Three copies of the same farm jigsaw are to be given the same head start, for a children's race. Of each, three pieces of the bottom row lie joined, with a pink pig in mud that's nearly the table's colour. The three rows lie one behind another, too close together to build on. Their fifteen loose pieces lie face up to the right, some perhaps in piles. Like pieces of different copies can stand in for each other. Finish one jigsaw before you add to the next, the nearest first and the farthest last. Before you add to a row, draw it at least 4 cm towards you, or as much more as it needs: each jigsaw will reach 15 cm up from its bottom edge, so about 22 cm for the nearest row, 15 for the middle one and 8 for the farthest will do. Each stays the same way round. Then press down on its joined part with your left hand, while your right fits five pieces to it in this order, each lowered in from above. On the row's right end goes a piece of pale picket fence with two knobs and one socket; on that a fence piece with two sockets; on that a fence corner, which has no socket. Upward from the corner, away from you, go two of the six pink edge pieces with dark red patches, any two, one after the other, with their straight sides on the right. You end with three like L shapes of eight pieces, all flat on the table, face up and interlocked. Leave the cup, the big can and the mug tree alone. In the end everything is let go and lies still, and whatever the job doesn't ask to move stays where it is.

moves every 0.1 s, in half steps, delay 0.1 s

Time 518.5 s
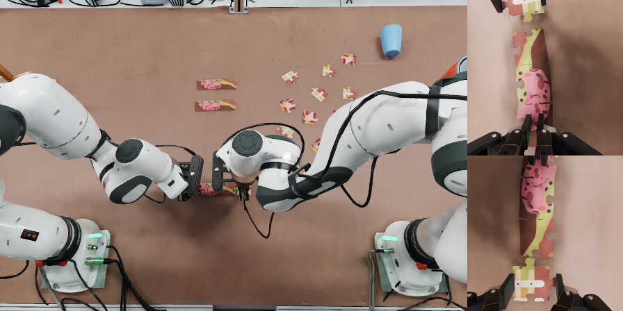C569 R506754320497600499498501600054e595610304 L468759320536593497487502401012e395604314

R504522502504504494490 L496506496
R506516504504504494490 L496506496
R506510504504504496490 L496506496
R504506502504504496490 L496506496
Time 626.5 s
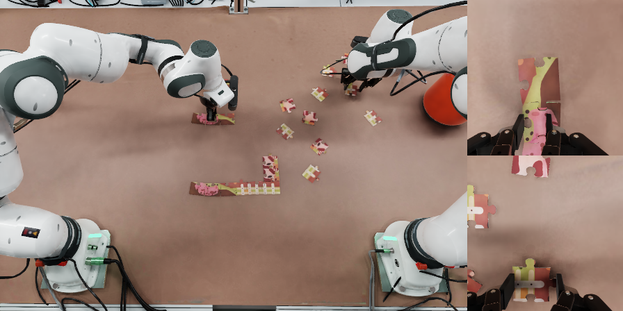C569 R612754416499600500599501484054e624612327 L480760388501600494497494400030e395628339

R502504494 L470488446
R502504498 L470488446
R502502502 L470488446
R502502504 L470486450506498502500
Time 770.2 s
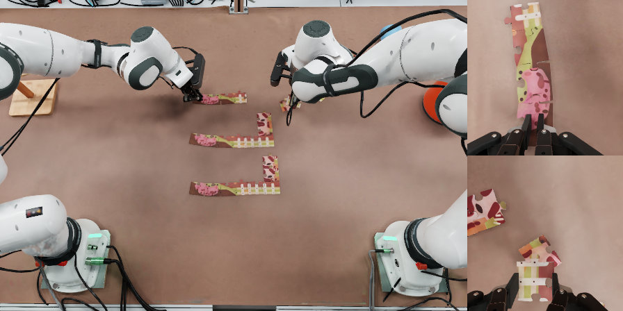C569 R551749402500600500527500596044e613615326 L467759410537593497491500400012e367635347

R318536547500454498490 L498508496
R344538542500462500490 L498508496
R366540536500468500490 L498508496
R408542528498478500490 L498508496
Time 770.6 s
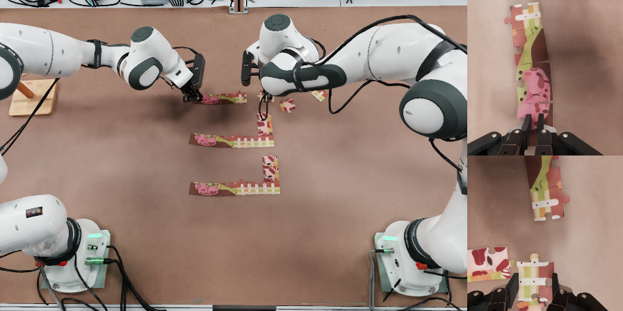C569 R528749407500600500505500600044e603626332 L467759410537593497491500400012e367635347

R440542520498486500490 L498508496
R464544514500492500490 L498508498
R478544508 L498508496
R482544502 L498508496
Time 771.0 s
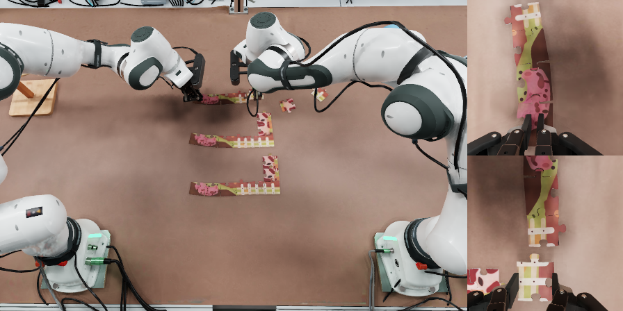C569 R520751410499600500498500600044e599633334 L467759410537593497491500400012e367635347

R482544498 L498508496
R482542498 L498508498
R482540498 L498508496
R480536500 L498508496
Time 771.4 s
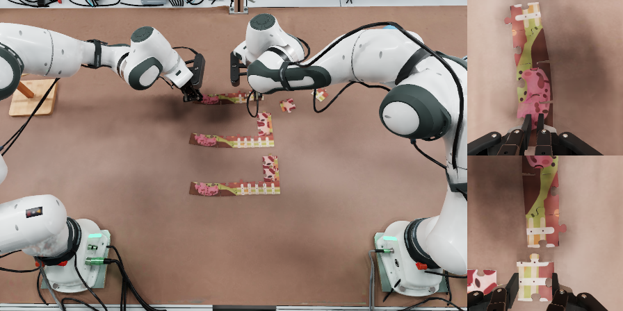C569 R520752410500600499498501600044e598635335 L467759410537593497491500400012e367635347

R480534500 L498508496
R480532500 L498508496
R480532500 L498508496
R480530500 L498508496
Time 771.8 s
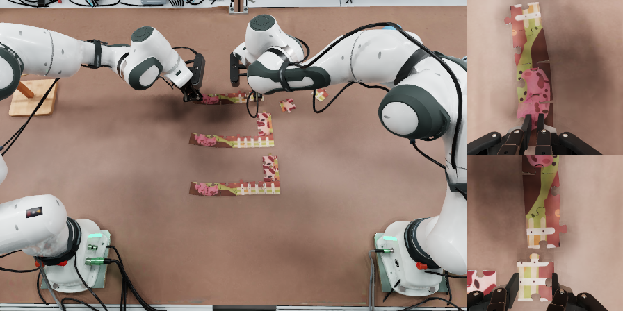C569 R520753410500600499497501600044e598635335 L467759410537593497491500400012e367635347

R486524502 L498508496
R492512504 L498508496
R500502506 L498508496
R504494504 L498508496
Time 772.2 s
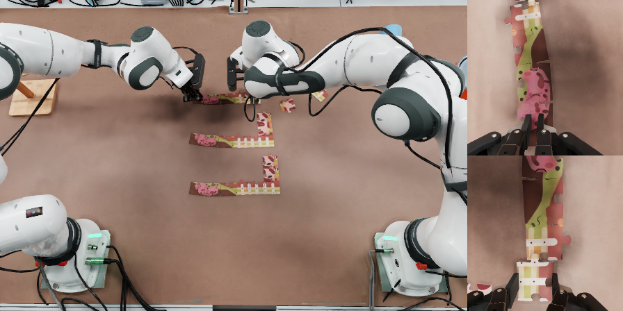C569 R517758409500600499496501600044e596639336 L467759410537593497491500400012e367635347

R504492502 L498508496
R504492498 L498508496
R504494496 L498508496
R504496494 L498508496
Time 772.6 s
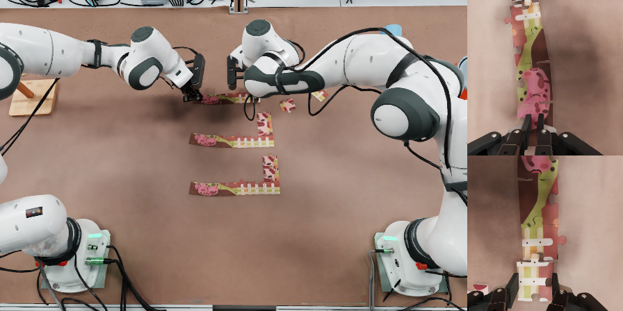C569 R517757410499600500497500600044e596639336 L467759410537593497491500400012e367635347

R504496494 L498508496
R504496494 L498508496
R504496494 L498508496
R506496494 L498508496
R506498494 L498508496
R506498494 L498508496
R506500494 L498508496
R506500494 L498508496
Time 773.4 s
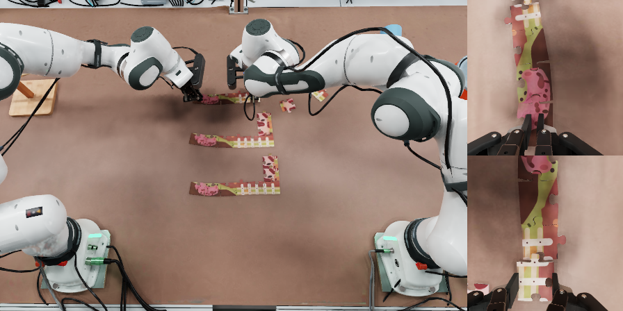C569 R517757410499600500496500600044e596639336 L467759410537593497491500400012e367635347

R504500496 L498508496
L498508496
L498508496
L498508496
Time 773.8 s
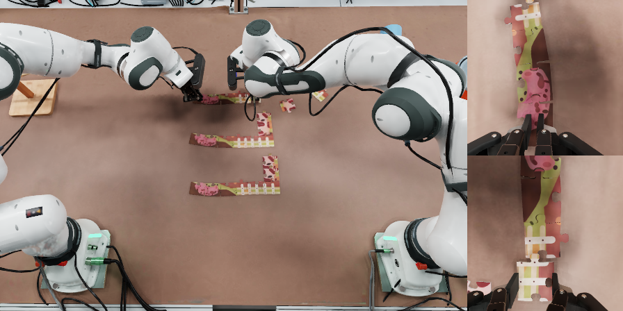C569 R518757410500600500496500600044e596638336 L467759410537593497491500400012e367635347

L498508496
L498508496
R498504502 L498508496
R498508506 L498508496
R498510506 L498508496
R498514508 L498508496
R496516508 L498508496
R494516508 L498508496
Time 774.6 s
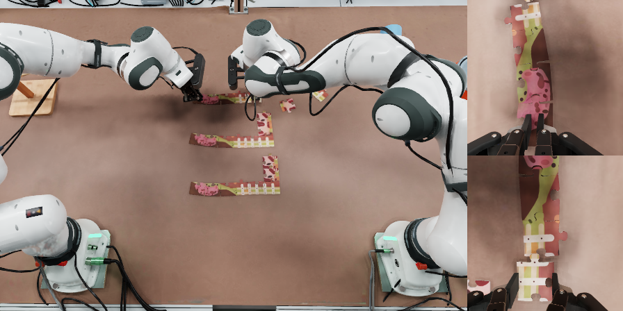C569 R519757410500600500497500600044e596638336 L467759410537593497491500400012e367635347

R492516508 L498508496
R492516508 L498508496
R490514506 L498508496
R490514508 L498508496
R490514508 L498508496
R490512508 L498508496
R490510508 L498508496
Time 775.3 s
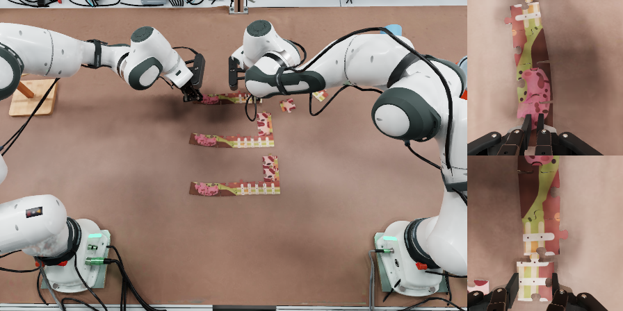C569 R519758410501600500497500600044e596639336 L467759410537593497491500400012e367635347

R488504510 L498508496
R490500508 L498508496
R492498504 L498508496
R496500500 L498508496
